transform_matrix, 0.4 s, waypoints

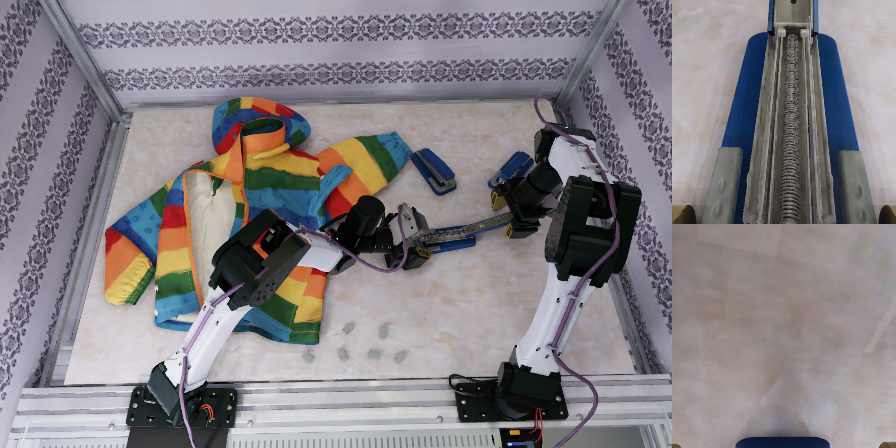R 366 -350 45, -8 28 -96, -98 -20 2, 61. L 337 -178 11, 16 -91 -38, -98 -17 1, 59. Camera -150 8 953, 49 1 -87, -2 -100 -1
right matrix: 0.181 -0.981 -0.076 0.366 -0.939 -0.195 0.284 -0.350 -0.293 0.020 -0.956 0.045; gripper: 0.061
left matrix: 0.075 -0.985 0.157 0.337 -0.371 -0.173 -0.912 -0.178 0.925 0.010 -0.379 0.011; gripper: 0.059

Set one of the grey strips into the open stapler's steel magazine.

right matrix: 0.302 -0.949 0.088 0.339 -0.950 -0.291 0.115 -0.303 -0.084 -0.118 -0.989 0.135; gripper: 0.034
left matrix: 0.075 -0.985 0.156 0.337 -0.372 -0.173 -0.912 -0.178 0.925 0.010 -0.380 0.011; gripper: 0.045
